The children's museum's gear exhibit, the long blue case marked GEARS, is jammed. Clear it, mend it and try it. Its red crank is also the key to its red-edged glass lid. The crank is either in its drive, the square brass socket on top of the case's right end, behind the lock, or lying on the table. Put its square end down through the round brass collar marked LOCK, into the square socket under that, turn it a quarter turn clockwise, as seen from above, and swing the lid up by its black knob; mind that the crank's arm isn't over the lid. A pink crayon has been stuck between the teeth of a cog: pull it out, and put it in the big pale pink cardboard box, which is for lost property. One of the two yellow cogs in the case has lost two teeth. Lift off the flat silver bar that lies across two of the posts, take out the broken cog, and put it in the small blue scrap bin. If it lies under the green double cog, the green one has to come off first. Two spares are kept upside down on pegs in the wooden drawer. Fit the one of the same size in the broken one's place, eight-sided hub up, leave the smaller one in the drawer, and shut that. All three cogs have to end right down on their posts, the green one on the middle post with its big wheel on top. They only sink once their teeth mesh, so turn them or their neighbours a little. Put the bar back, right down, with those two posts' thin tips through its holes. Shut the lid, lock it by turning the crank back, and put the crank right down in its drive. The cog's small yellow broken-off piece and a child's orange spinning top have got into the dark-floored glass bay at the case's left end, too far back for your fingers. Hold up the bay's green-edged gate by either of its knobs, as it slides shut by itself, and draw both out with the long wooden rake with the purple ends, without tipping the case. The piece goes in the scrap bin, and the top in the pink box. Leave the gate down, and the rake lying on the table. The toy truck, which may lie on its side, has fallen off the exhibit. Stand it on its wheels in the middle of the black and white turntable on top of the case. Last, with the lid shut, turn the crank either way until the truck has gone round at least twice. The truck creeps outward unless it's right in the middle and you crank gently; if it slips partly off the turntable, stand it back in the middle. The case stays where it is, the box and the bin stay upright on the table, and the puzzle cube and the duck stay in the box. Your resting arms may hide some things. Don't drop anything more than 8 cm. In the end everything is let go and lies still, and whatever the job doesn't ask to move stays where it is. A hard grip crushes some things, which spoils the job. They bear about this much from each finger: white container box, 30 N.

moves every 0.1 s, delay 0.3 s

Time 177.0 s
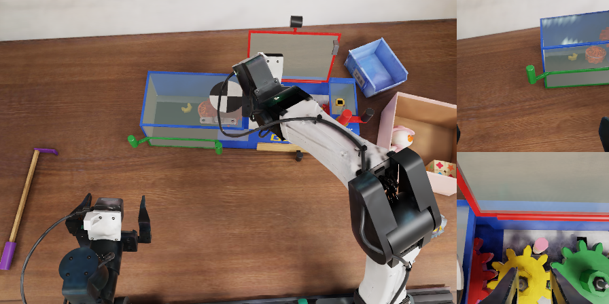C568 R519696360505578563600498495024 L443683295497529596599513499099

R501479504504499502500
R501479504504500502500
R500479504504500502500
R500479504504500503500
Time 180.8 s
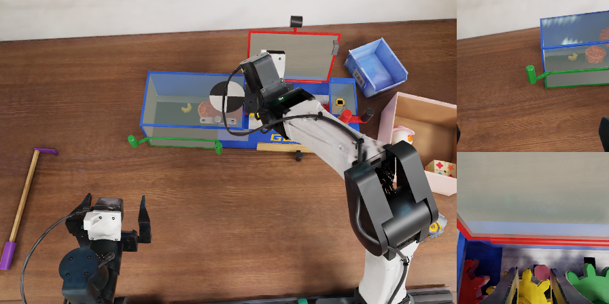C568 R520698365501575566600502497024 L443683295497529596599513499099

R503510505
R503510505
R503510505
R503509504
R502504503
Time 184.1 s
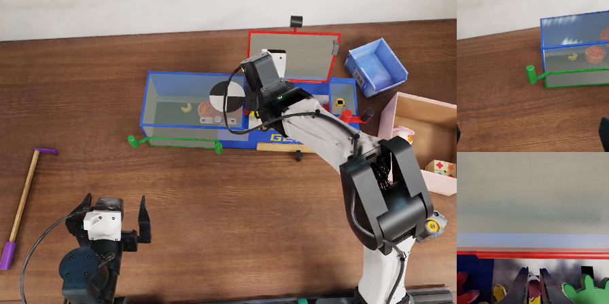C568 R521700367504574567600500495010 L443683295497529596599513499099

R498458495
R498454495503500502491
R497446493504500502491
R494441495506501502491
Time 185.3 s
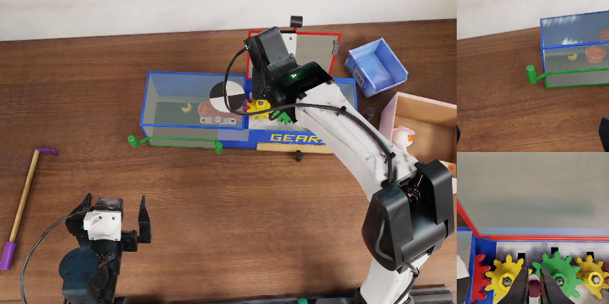C568 R526679361507578562600496493010 L443683295497529596599513499099

R521460495503500506491
R521460495503500506491
R525462491501500505491
R534461489500501505491
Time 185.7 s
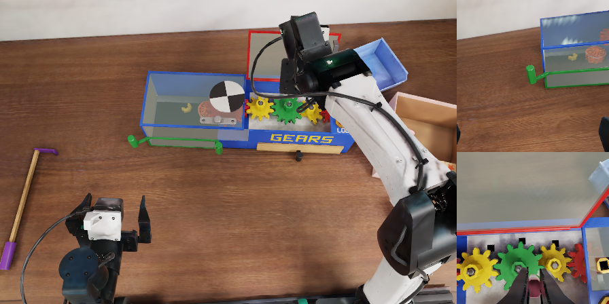C568 R540673358509583556599497488010 L443683295497529596599513499099

R524461494503500505491
R523464495502500505491
R527469493499500505491
R533472492497501504491
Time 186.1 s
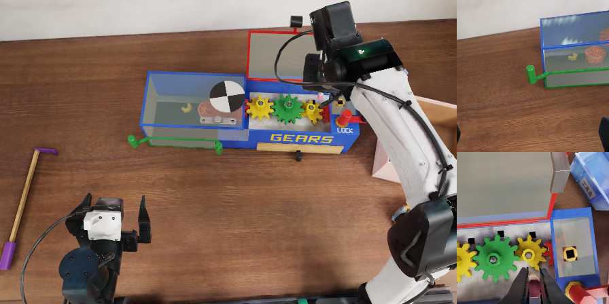C568 R551669355510586550599498484010 L443683295497529596599513499099

R535473494498501504491
R533476494497501504491
R533481494496500504491
R532494493495500505491
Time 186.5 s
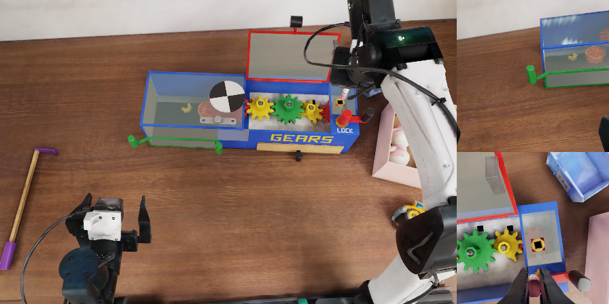C568 R561665353510589544598499481010 L443683295497529596599513499099

R530505491494500505491
R529512488492500505491
R520510490494499504491
R522512490494499504491
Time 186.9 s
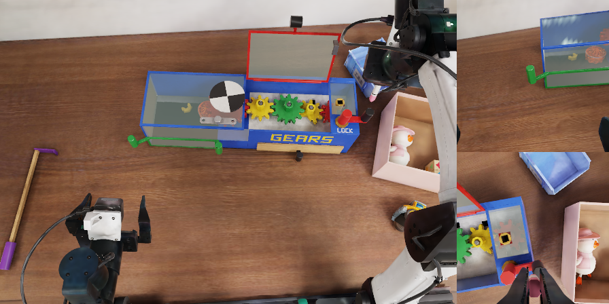C568 R574662349510592537597499476010 L443683295497529596599513499099

R526514489494500504491
R532517487493501504491
R535515488493501504491
R536511490495500504491
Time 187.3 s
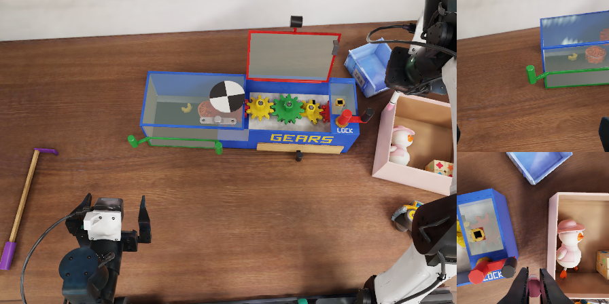C568 R584665347509595531596500473010 L443683295497529596599513499099

R535506494497500504491
R534504495498500503491
R533504495498500503491
R531506494497500503491
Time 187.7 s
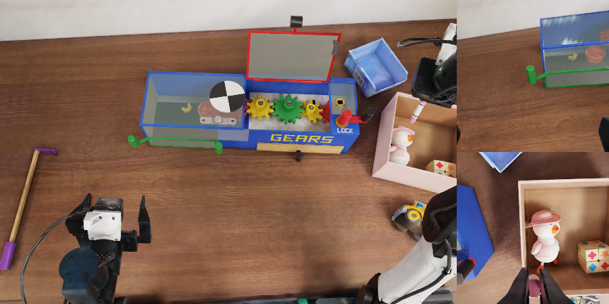C568 R598672342508597522595500468010 L443683295497529596599513499099

R522503497498499503491
R519502499
R516499501501498502491
R517498501501499501491
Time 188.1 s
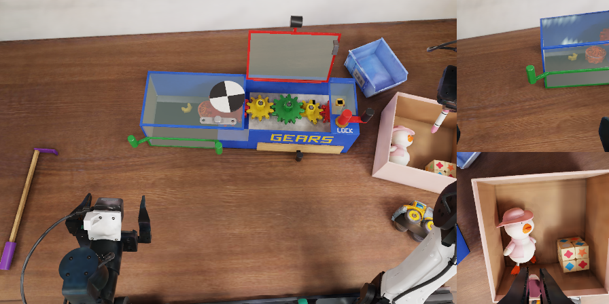C568 R610676339507599516594499465010 L443683295497529596599513499099

R515499502501500501491
R512498502
R510497501
R509496501501500501491
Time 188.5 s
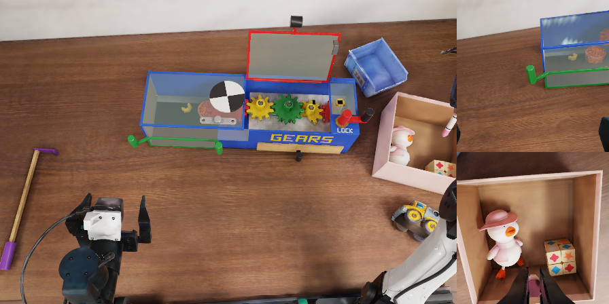C568 R617678339506599514593499464010 L443683295497529596599513499099

R508496501
R508497502
R508497501
R506495502
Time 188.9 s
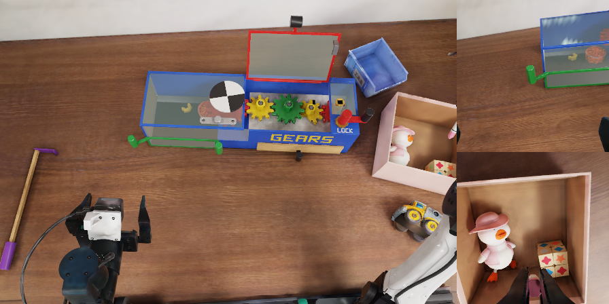C568 R620680339506599513593499463010 L443683295497529596599513499099

R503494502
R501494503
R501494503
R500494502
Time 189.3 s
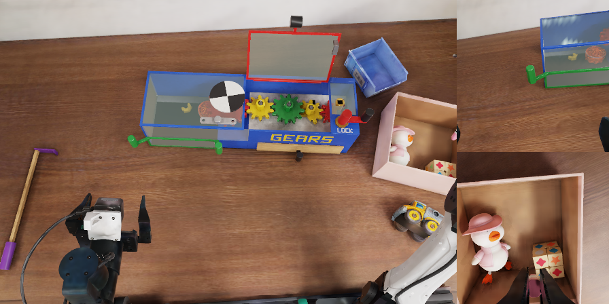C568 R622681338506599512593499463010 L443683295497529596599513499099

R500494502
R500495502
R500496502
R499498501
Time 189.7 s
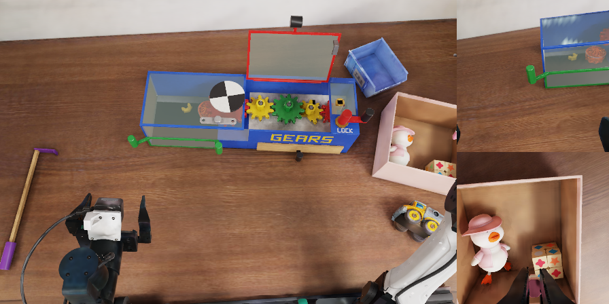C568 R623680339506599513593499464010 L443683295497529596599513499099

hold
hold
hold
hold
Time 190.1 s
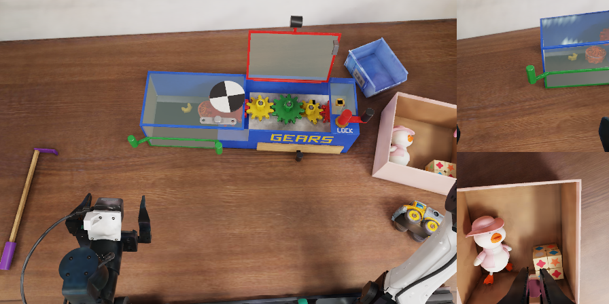C568 R623679339505599515593500464010 L443683295497529596599513499099

R494514500497498501491
R487527501494496501491
R482541499491494502491
R481546498490493502491
R482545497490493502491
R486542496491494501491
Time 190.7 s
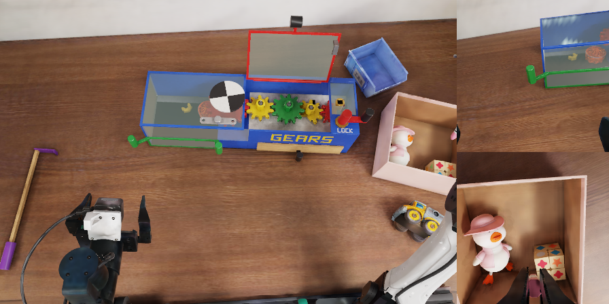C568 R621684339503599511594501465010 L443683295497529596599513499099

R491539497492496500491
R494535497493497500491
R495526497494497500491
R495522497495497499491
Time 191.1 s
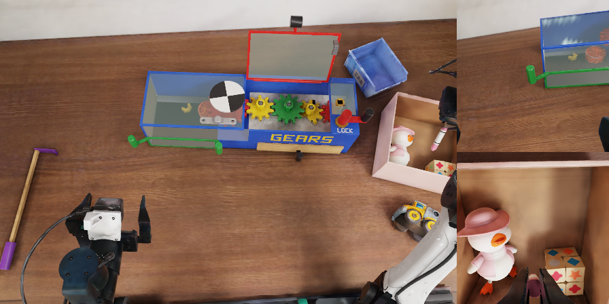C568 R617697338499600504595502470010 L443683295497529596599513499099

R496520498496498499491
R496521497496498499491
R495520497496498499491
R495516497496498499491
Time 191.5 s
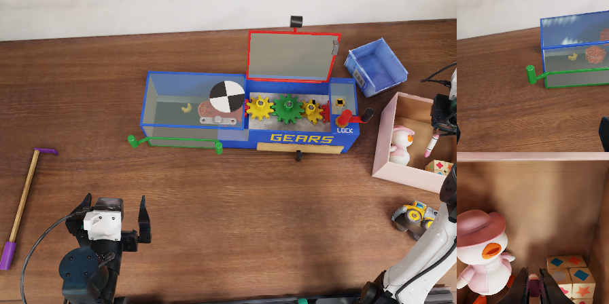C568 R617704338498600500596502471010 L443683295497529596599513499099

R497513498496498499491
R498513498497498499491
R500513499497499499491
R501512500
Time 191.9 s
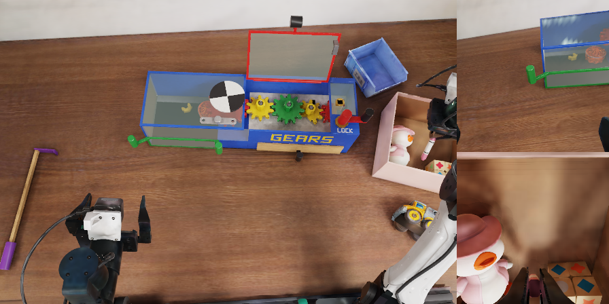C568 R617708337498600498596502471010 L443683295497529596599513499099

R502511499
R501508500
R501505500
R500504500
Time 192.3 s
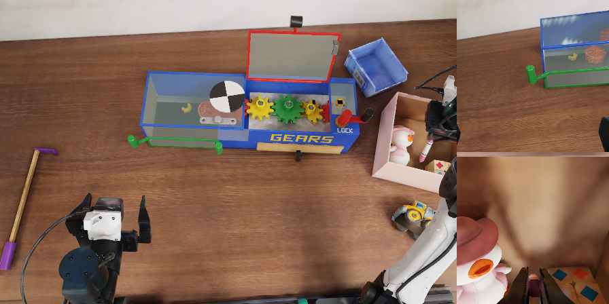C568 R617711337497600496596502471010 L443683295497529596599513499099

R500504500
R500504500
R500504500
R500504498
R499503498
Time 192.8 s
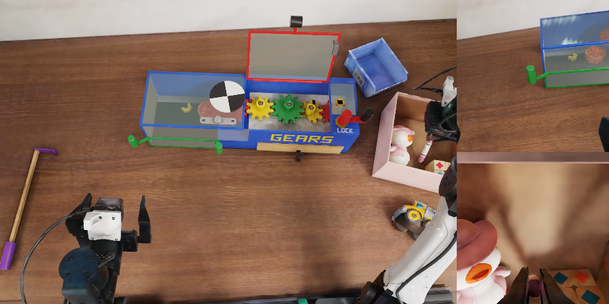C568 R617711338497600497596502471010 L443683295497529596599513499099

R498503498
R498502499
R498501499
hold
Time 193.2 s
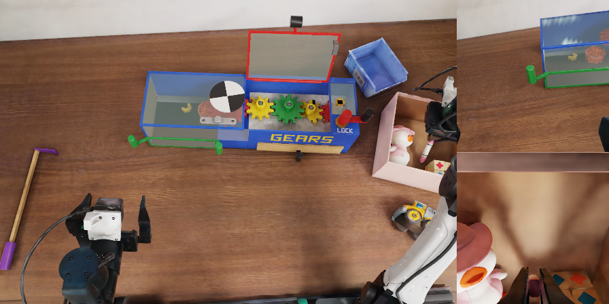C568 R618711337498600496596500471010 L443683295497529596599513499099

hold
hold
hold
hold
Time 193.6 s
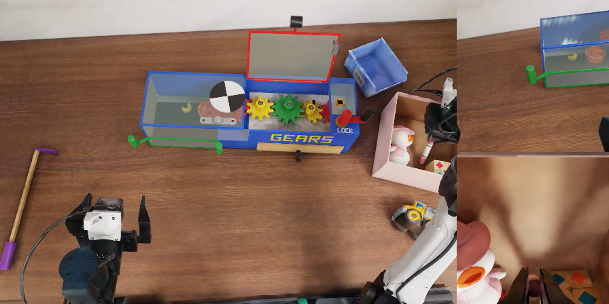C568 R618712337498600495596500471010 L443683295497529596599513499099

R500500501500500501519
R500500501500500501519
R500500501500500501514
hold
R501498501
R501498502
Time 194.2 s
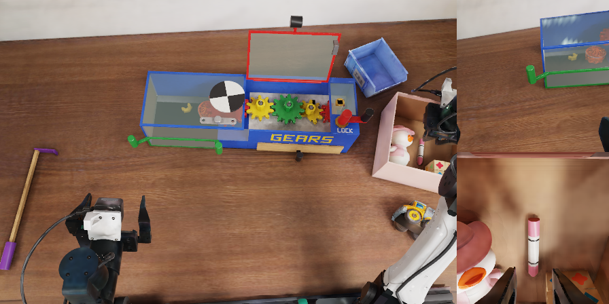C568 R617712337498600495596500472027 L443683295497529596599513499099

R501498502
R501498502
R501498502
R501498501
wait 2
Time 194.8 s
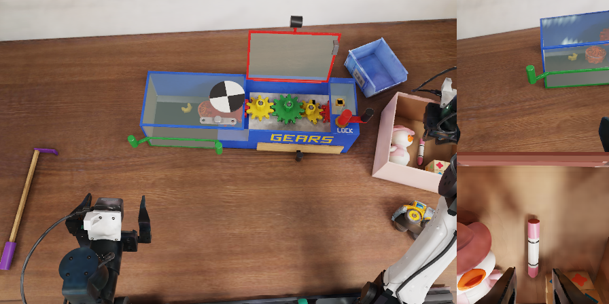C568 R618712337498600496596500472027 L443683295497529596599513499099

hold
R502478500507502499500
R505455500514503498500
R502434501520502496500
R501417502525502494500
R488417504523500495500
